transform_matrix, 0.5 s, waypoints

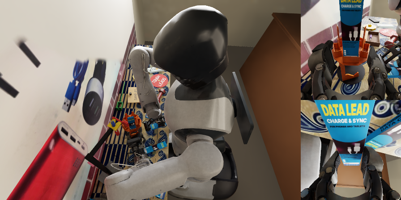R 115 -120 51, -36 -8 -93, 37 -93 -7, 41. L 298 26 197, 38 -92 8, -93 -38 2, 59. Camera 168 380 1055, 5 -57 -82, -100 -9 0
right matrix: 0.853 0.374 -0.363 0.115 0.371 -0.925 -0.080 -0.120 -0.366 -0.067 -0.928 0.051; gripper: 0.041
left matrix: -0.009 -0.925 0.379 0.298 0.078 -0.379 -0.922 0.026 0.997 0.021 0.076 0.197; gripper: 0.059

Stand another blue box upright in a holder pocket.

right matrix: 0.700 0.597 -0.392 0.138 0.678 -0.728 0.103 -0.195 -0.224 -0.338 -0.914 0.103; gripper: 0.000
left matrix: 0.330 -0.819 0.469 0.269 -0.204 -0.547 -0.812 0.090 0.922 0.172 -0.348 0.162; gripper: 0.060
